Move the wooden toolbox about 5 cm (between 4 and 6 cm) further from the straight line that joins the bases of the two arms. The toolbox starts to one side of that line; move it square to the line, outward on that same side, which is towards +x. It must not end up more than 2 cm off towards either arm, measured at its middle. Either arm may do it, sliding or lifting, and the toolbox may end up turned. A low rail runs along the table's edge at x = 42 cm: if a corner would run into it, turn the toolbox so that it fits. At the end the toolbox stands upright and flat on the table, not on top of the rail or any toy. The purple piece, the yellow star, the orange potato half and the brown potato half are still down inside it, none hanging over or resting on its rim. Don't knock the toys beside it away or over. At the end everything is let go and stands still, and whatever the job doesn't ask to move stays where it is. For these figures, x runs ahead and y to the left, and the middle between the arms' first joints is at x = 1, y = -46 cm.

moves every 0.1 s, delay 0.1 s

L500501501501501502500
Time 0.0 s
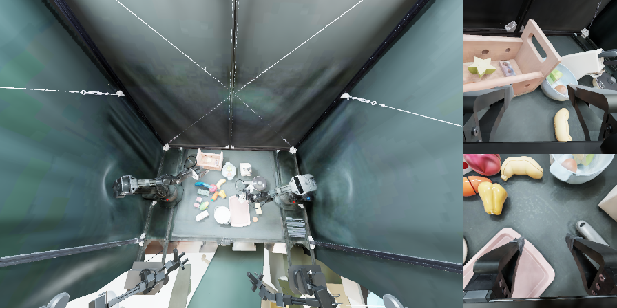C564 R521792313453579540564500577063 L457772350576539552435549558063

L500501502501503504500
L500503504503506510500
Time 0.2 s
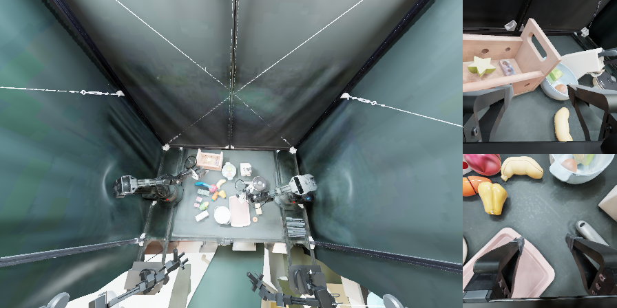C564 R521792313453579540564500577063 L457772349576540551436548559063

L501501509505508514500
L502500511506510516500
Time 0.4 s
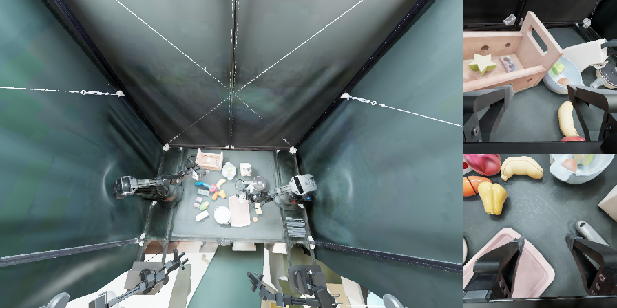C564 R521792313453579540564500577063 L457774349576543549435545562063

L501501512505511518500
L501501513505511518500
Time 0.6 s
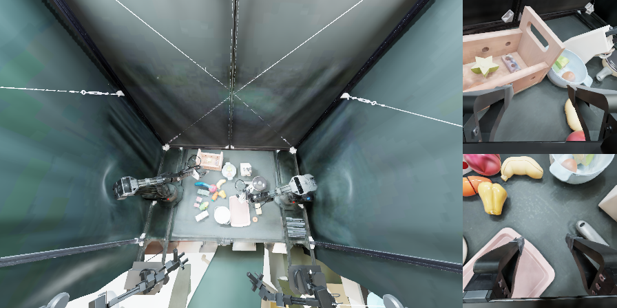C564 R521792313453579540564500577063 L457775351574551544436534568063

L501500513504512518500
L501500513503512517500
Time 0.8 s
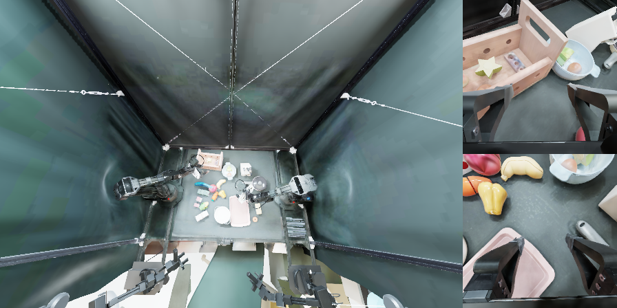C564 R521792313453579540564500577063 L457776352571558540438524574063

L501500513502512516500
L502500512502512516500
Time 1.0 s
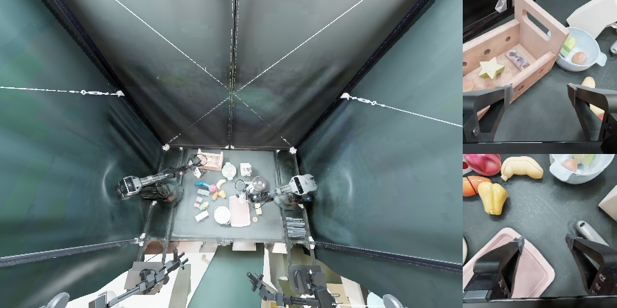C564 R521792313453579540564500577063 L457777354567566535442516580063

L501500512502513516500
L501499513502514516500
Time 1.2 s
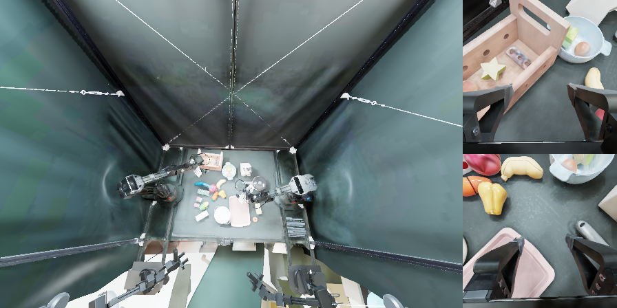C564 R521792313453579540564500577063 L458777355562572530448510585063

L500499513501514516500
L501499513500514515500
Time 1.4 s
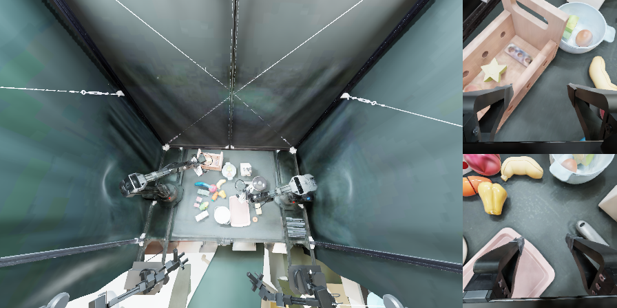C564 R521792313453579540564500577063 L458778356557578525455504589063

L501499512500514515500
L501499511500515514500
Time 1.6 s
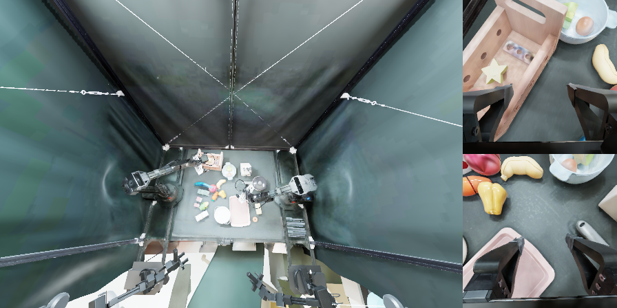C564 R521792313453579540564500577063 L458779357551584520464500593063

L501498511500515514500
L500499511499515514500
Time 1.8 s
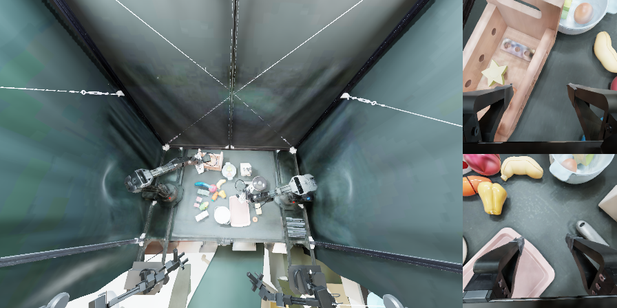C564 R521792313453579540564500577063 L458780359544588514474497597063

L500498511498515514500
L500498510498515513500
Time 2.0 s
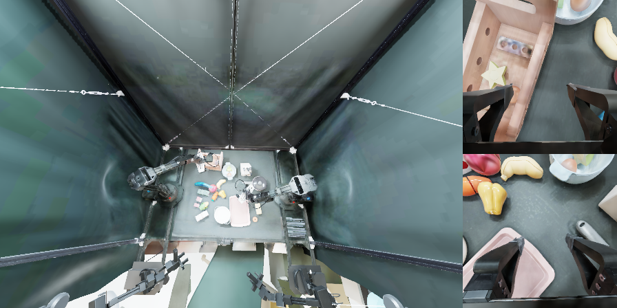C564 R521792313453579540564500577063 L458781360537592509485497599063

L500498509498515513500
L500498509498515513500
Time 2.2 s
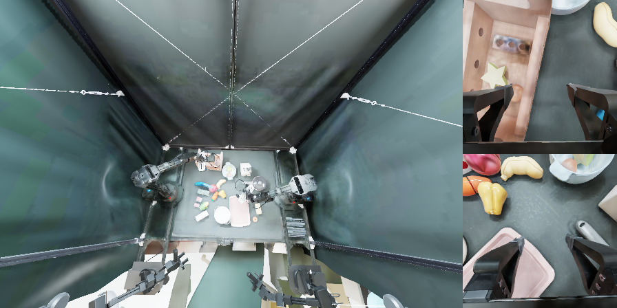C564 R521792313453579540564500577063 L458781360531595505493497600063

L501498508498515512500
L502496506498511509500
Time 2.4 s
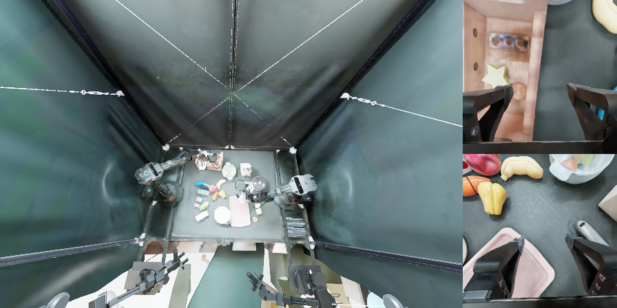C564 R521792313453579540564500577063 L457782362521598500505499600063

L503495503499508505500
L504494502500504502500
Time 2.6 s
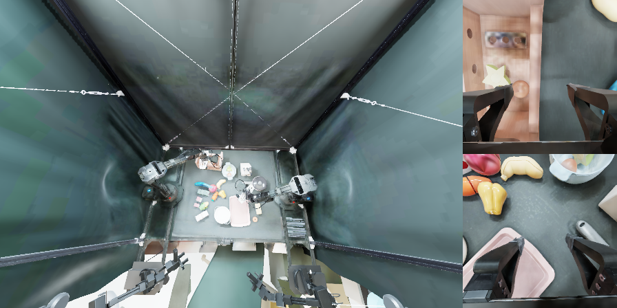C564 R521792313453579540564500577063 L457783363516599497510501599063

L503493502
L504493501
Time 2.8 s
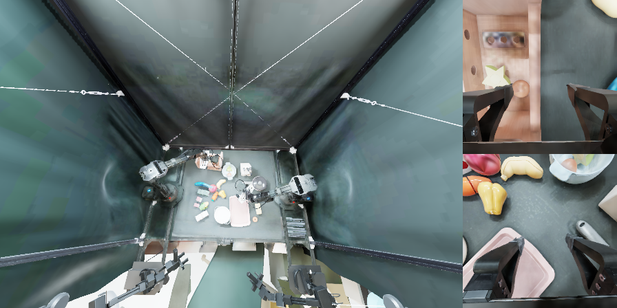C564 R521792313453579540564500577063 L457783363513599496513502599063

L504493502
L503493501
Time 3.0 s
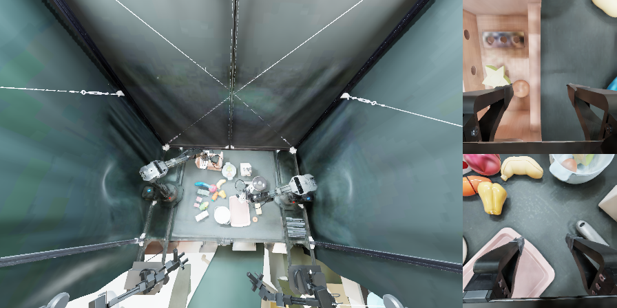C564 R521792313453579540564500577063 L457783363512599496514502599063

L503493501
L504492502
L504492501
L503493501
L504493501
L503493501
L503493501
L503493501
L505505501
L506516501
L506526499
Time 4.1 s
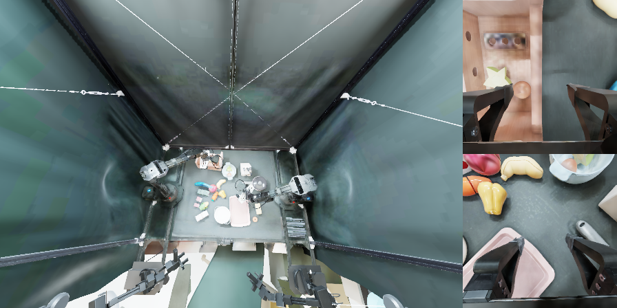C564 R521792313453579540564500577063 L458784363513599497514501599063

L505529498
L504523498500500499484
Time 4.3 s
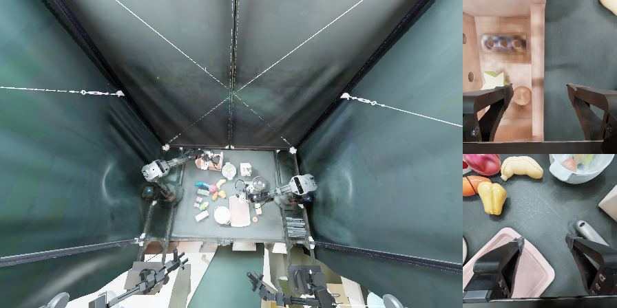C564 R521792313453579540564500577063 L459789364513599497514501599063

L503516498500499499484
L501507498500500499460
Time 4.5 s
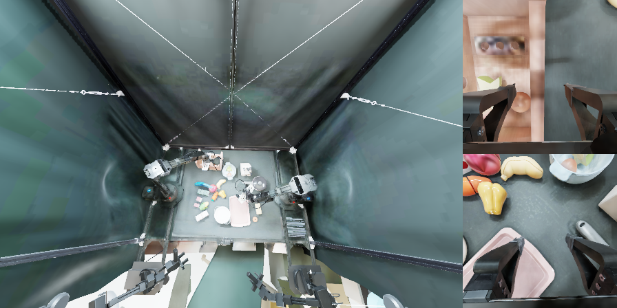C564 R521792313453579540564500577063 L460794363514599497513501599053

L501502498500500500460
L500500498499500500465
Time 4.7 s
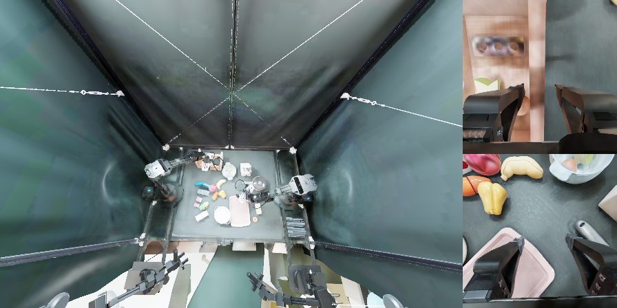C564 R521792313453579540564500577063 L460795363514599498513500599026

L500499497499500500484
L500499498499500500485
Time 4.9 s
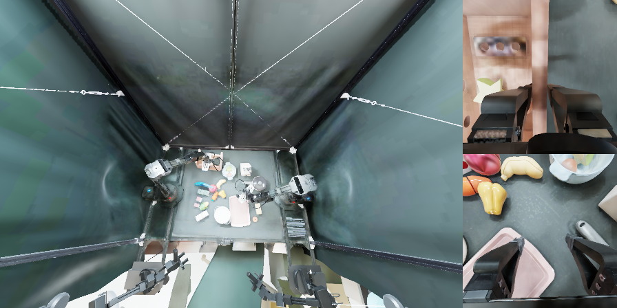C564 R521792313453579540564500577063 L460795364514599498513500599016

L500499497499500500485
L500499497499500500485
L501493498
L503487499
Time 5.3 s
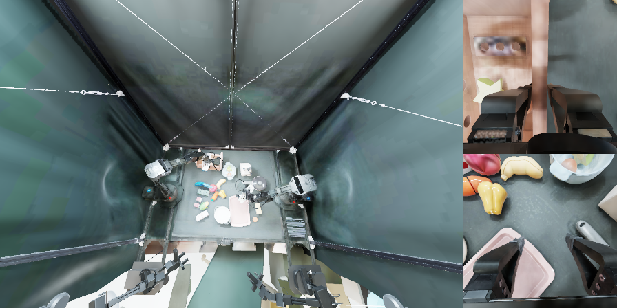C564 R521792313453579540564500577063 L460795364514599498514500599016

L503484503
L504481507
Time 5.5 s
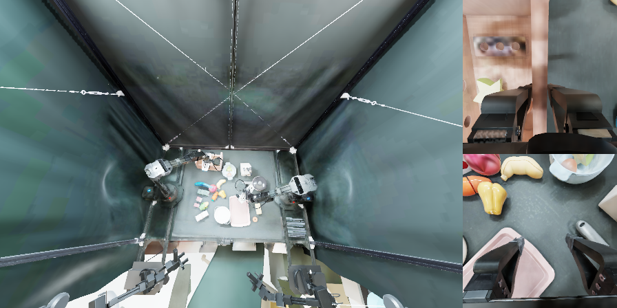C564 R521792313453579540564500577063 L459794363512599496514502599016

L503484515501499498490
L502485521502498497490
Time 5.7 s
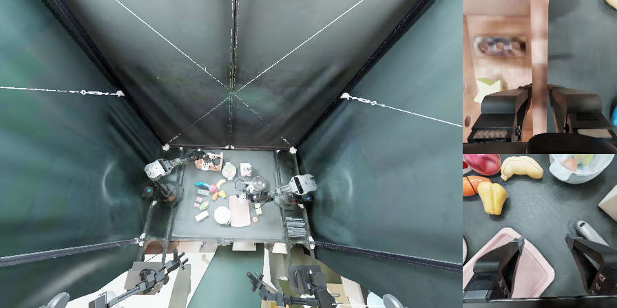C564 R521792313453579540564500577063 L460793363511599495514503599016

L501488526502497497490
L502489528502497498490
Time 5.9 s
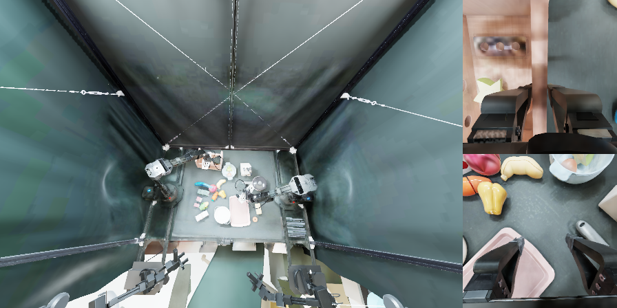C564 R521792313453579540564500577063 L460792365512599495514503599016

L505492527502498498490
L506494525502498497490
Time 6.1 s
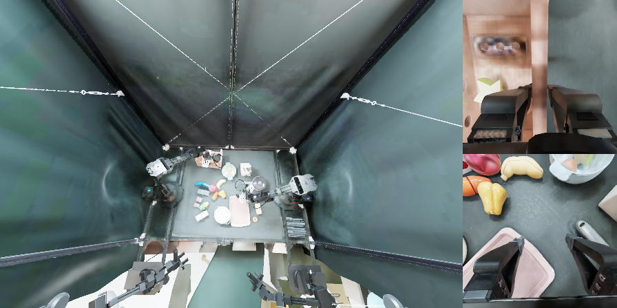C564 R521792313453579540564500577063 L460792369511599495512504599016

L506493519502499497490
L505495515502499497490
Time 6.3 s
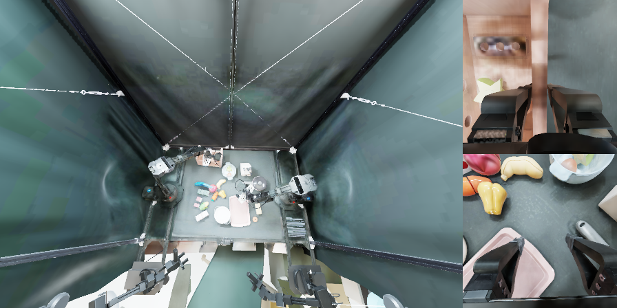C564 R521792313453579540564500577063 L460793372511599495512504599016

L505497512503499497490
L506497512503499497490
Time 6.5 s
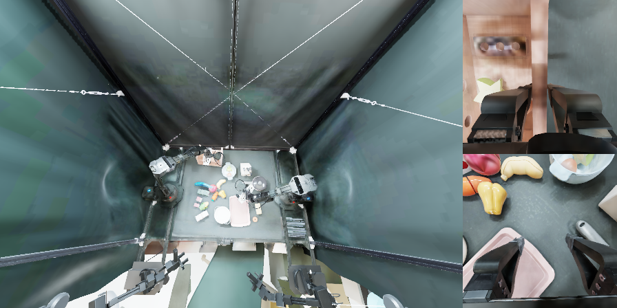C564 R521792313453579540564500577063 L460794373512599495512504599016

L505496510502499498490
L503498508
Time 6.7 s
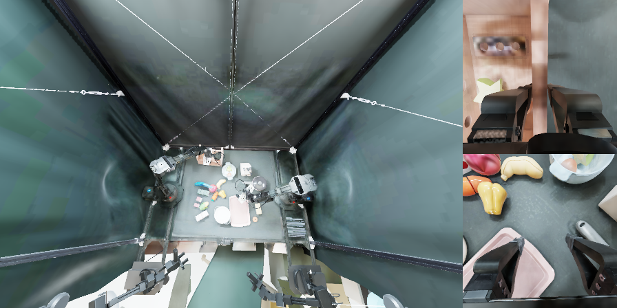C564 R521792313453579540564500577063 L461794374512599496512503599016

L502500507
L501502506
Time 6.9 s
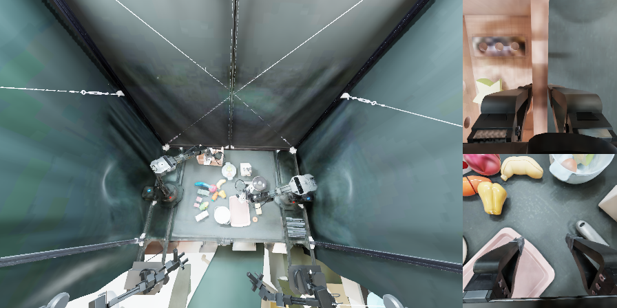C564 R521792313453579540564500577063 L462795375512599496512503599016

L501502506
L501502506
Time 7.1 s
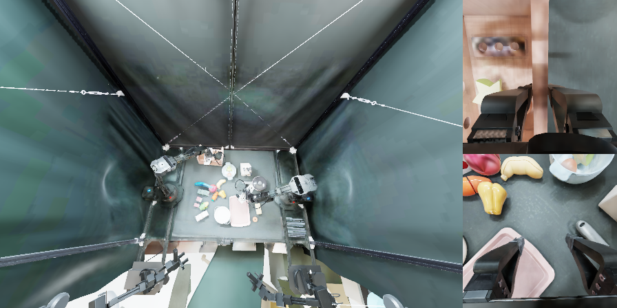C564 R521792313453579540564500577063 L462795375512599496512503599016

L501502506
L500502506
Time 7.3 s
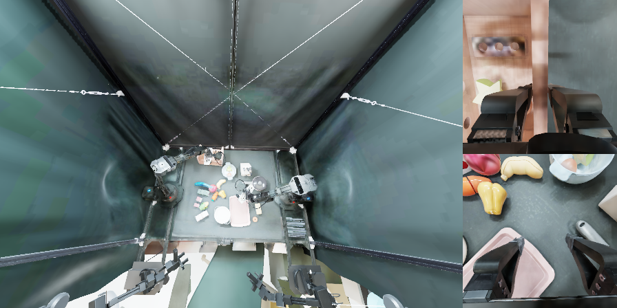C564 R521792313453579540564500577063 L462795375513599496512503599016

L500502505
L500502505
L500502505
L499502506
L500502505
L500502505
L500502505
L500502505
L500502505
L500502505
L500494505
L500487505
L499484505
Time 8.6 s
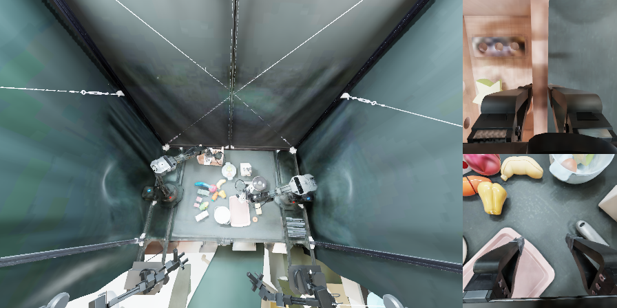C564 R521792313453579540564500577063 L462795375513599496512503599016

L499481506
L500481508502499498490
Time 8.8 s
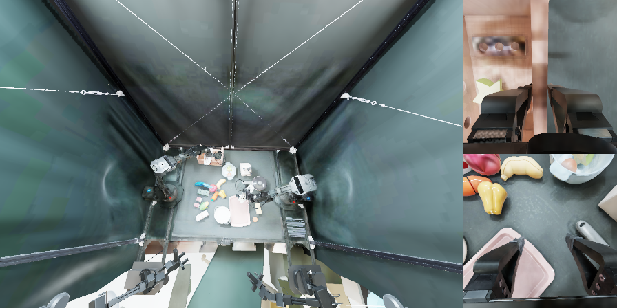C564 R521792313453579540564500577063 L462794375512599495512504599016

L499482510503499497490
L499486510503499497490
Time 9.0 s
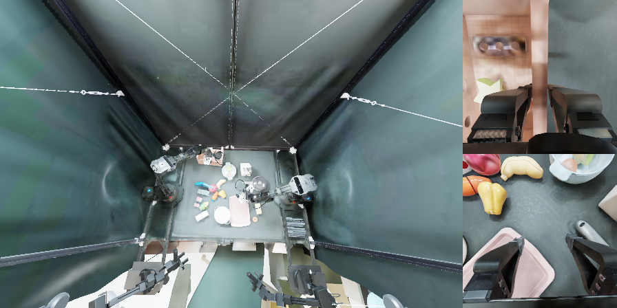C564 R521792313453579540564500577063 L461794375511599494512504599016

L498488511503498497490
L499491512503498497490
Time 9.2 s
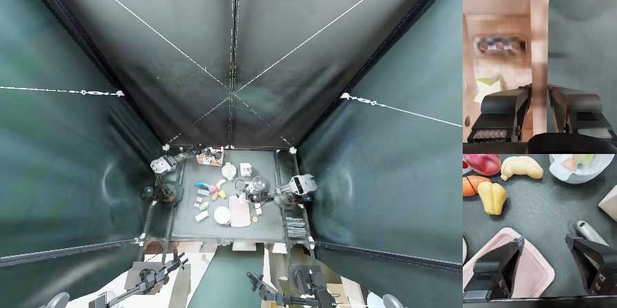C564 R521792313453579540564500577063 L461794375511599494512504599016

L498495512503498497490
L499497510503499497490
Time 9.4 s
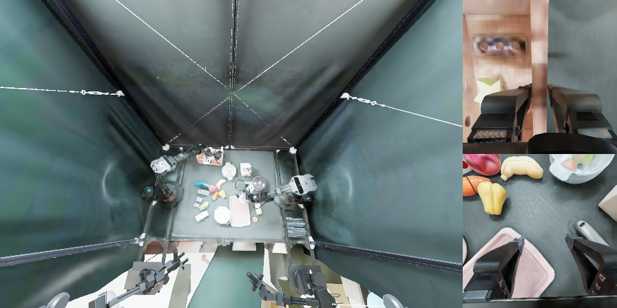C564 R521792313453579540564500577063 L461794376512599495511504599016

L499500507502499498490
L499502505
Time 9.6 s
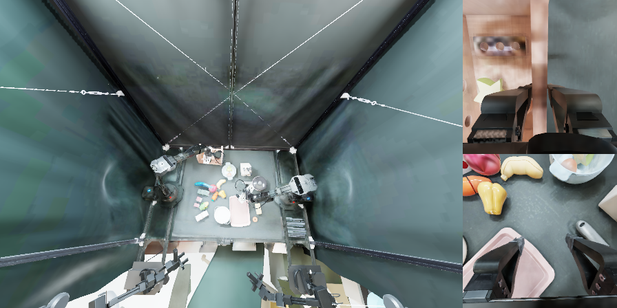C564 R521792313453579540564500577063 L461794377512599496511503599016

L498504504
L498503505
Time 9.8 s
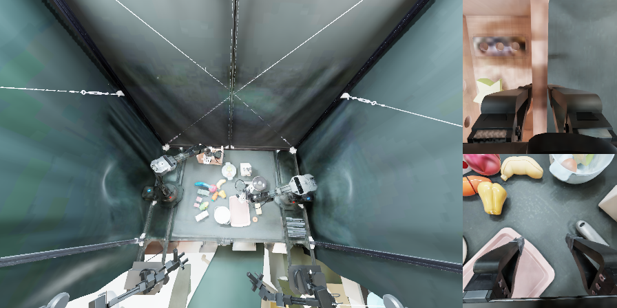C564 R521792313453579540564500577063 L461795377513599497511502599016

L497502504
L497502504
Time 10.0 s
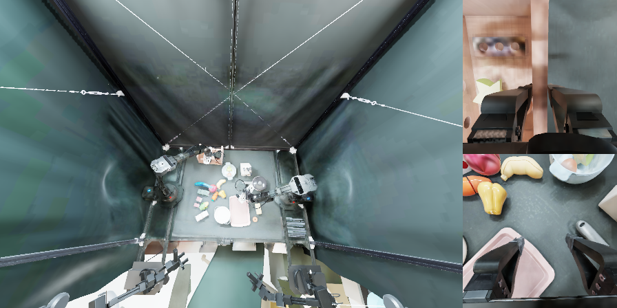C564 R521792313453579540564500577063 L461795377513599497511502599016

L497502504
L497502504
L497502504
L497502504
L497502504
L497502504
L497502504
L497502504
L497502504
L497502504
L497502504
L497502504501499499524
L497502504501499499524
L497501503500499499519
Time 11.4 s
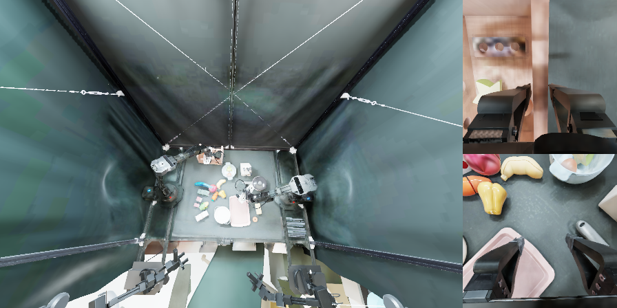C564 R521792313453579540564500577063 L461796377514599497511501599028

L497498502
L497498502
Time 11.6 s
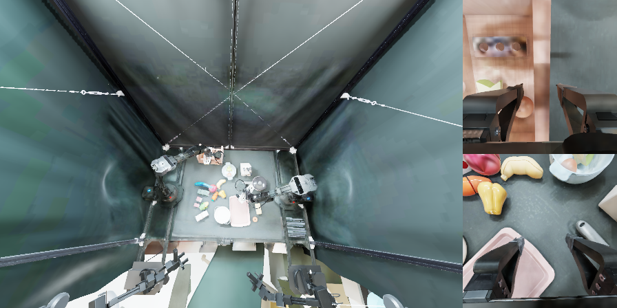C564 R521792313453579540564500577063 L461796378514599497511501599039

L497498502
L497497502
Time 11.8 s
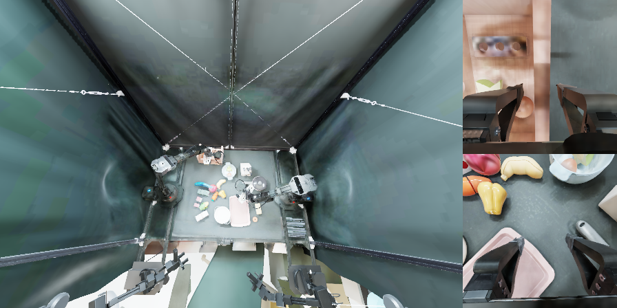C564 R521792313453579540564500577063 L461796378514599497511501599039

L496487501500499500524
L495478501500499500524
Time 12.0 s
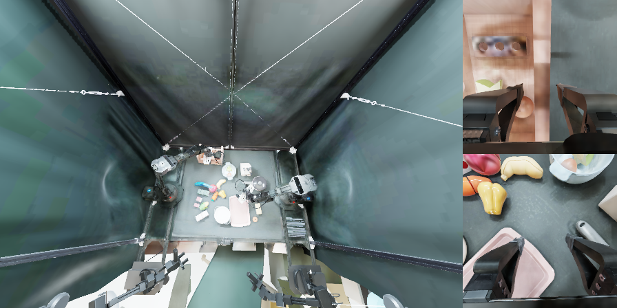C564 R521792313453579540564500577063 L461796377513599497511502599044

L491456500501499499513
L488436500503499497500
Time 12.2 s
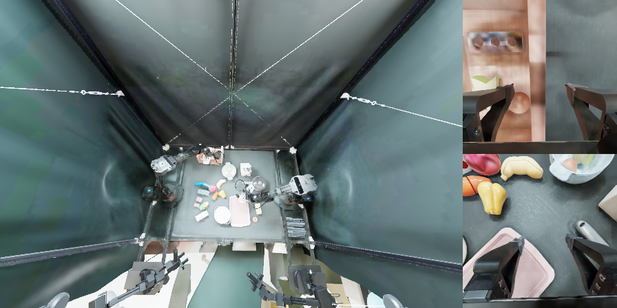C564 R521792313453579540564500577063 L459794376512599495512504599061

L476430496503499497500
L465433492502499498500
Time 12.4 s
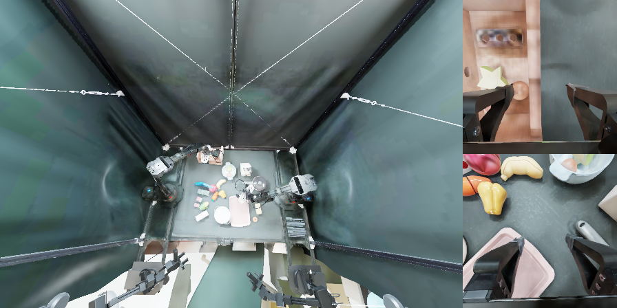C564 R521792313453579540564500577063 L457784375512599495512503599062

L463442491
L464451490
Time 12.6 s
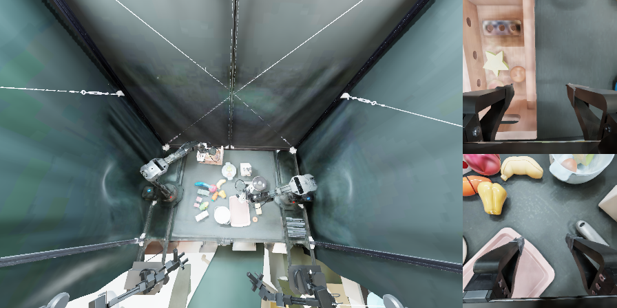C564 R521792313453579540564500577063 L451774374513599496512503599062

L477470493
L488485497
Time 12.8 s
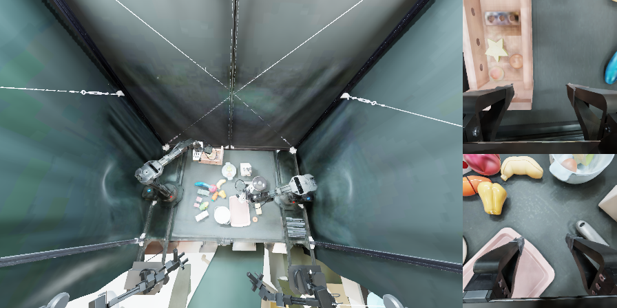C564 R521792313453579540564500577063 L447768373513599496512502599062

L496494499
L497496499
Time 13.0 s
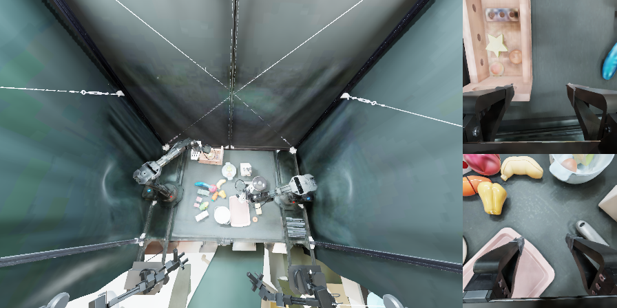C564 R521792313453579540564500577063 L444765372513599497511502599062

L498496500
L499497501
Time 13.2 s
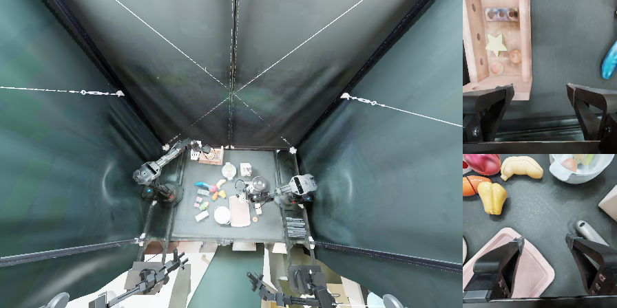C564 R521792313453579540564500577063 L444764372513599497511502599062

L499497500
L499497501
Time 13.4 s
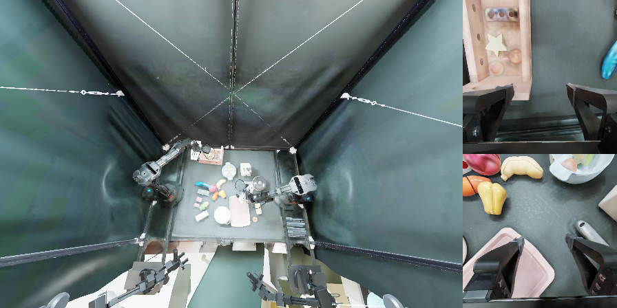C564 R521792313453579540564500577063 L444764372513599497511502599062

L499497500
L499497501
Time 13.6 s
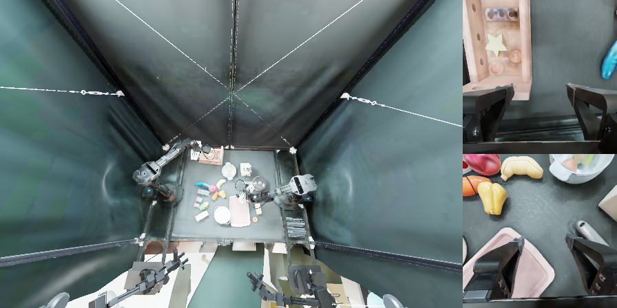C564 R521792313453579540564500577063 L444764372513599497511502599062

L499497501
L499497500
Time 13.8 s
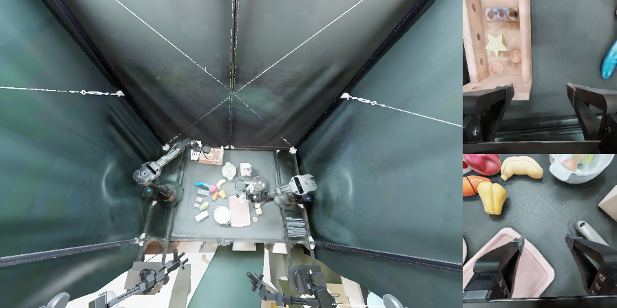C564 R521792313453579540564500577063 L444764372513599497511502599062

L499497501
L499497500
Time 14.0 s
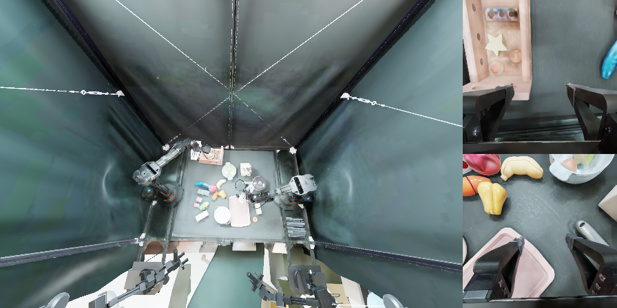C564 R521792313453579540564500577063 L444764372513599497511502599062

L499497500
L499497500
